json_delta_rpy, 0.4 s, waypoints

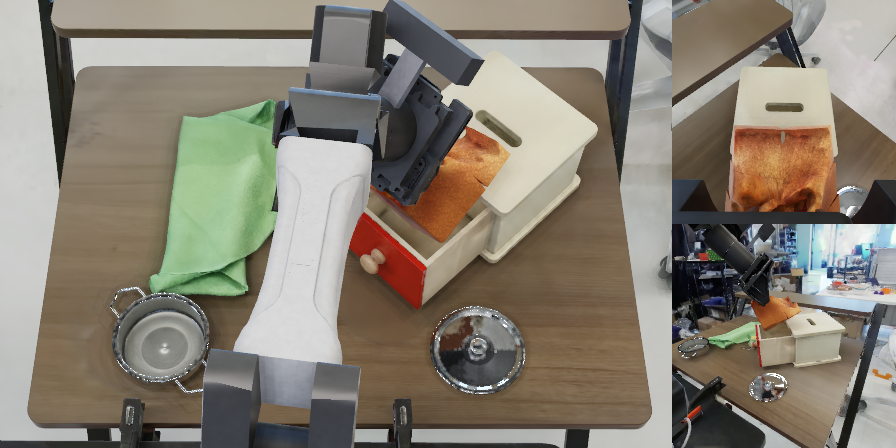R 552 -111 180, 50 -50 -71, -69 -73 3, 39. Camera -16 -63 1056, 50 2 -87, 4 -100 0

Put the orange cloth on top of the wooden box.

{"arm": {"position": {"x": 6.1, "y": -3.8, "z": 32.0}, "rotation": {"roll": -1.5, "pitch": -3.8, "yaw": 0.0}, "grip": 0.00}}
